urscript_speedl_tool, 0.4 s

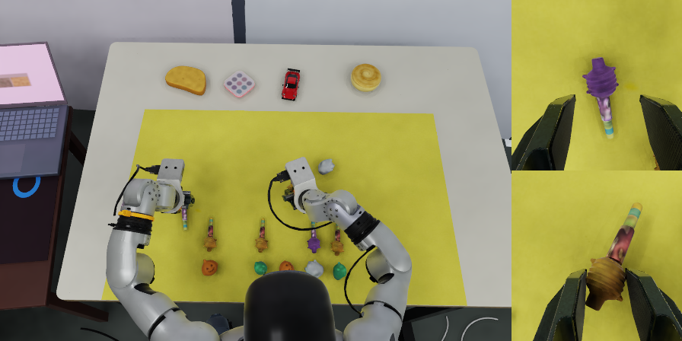R 94 932 388, -23 80 56, 92 0 38, 29. L -175 911 352, 8 95 32, 100 -6 -8, 45. Camera 972, 0 90 43, 100 0 0

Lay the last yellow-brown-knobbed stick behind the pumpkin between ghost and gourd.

speedl(in_tool([-0.087, -0.064, -0.069, 0.11, 0.19, -0.01]), a=5) # right
rq_move(255) # right
speedl(in_tool([0.000, 0.000, 0.000, 0.00, 0.00, 0.00]), a=5) # left
rq_move(108) # left
